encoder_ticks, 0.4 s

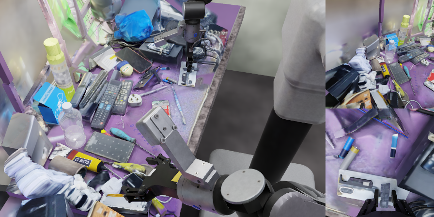R joints 92 51 -127 -95 130 46 -34, 377 -255 22, -1 0 -100, 28 -96 0, 26. L joints 28 41 -57 -120 -17 56 -68, 357 428 289, 74 -31 -59, -38 -92 1, 70. Camera 233 707 818, 17 -65 -74, -97 -25 -1
3090,2626,606,966,3530,2567,1664,26,2361,2514,1394,683,1856,2683,1270,70

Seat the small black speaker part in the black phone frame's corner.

3142,2669,624,904,3606,2515,1577,17,2361,2514,1394,683,1856,2683,1270,70
